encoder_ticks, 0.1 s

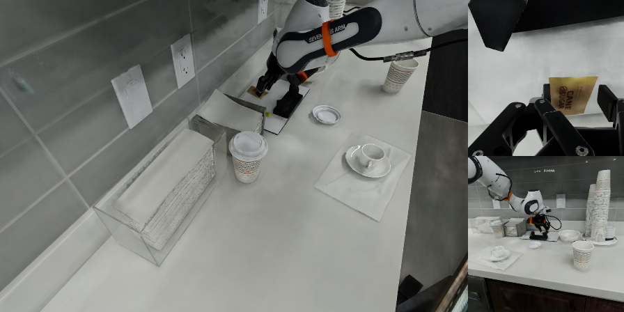R joints -1 50 1 -76 8 149 -16, 831 -7 28, 36 7 -93, -16 99 1, 52. Camera 271 601 576, 51 -43 -74, -64 -77 1
2032,2621,2054,1183,2137,3741,1871,52

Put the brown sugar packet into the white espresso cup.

2038,2652,2048,1236,2132,3723,1880,61
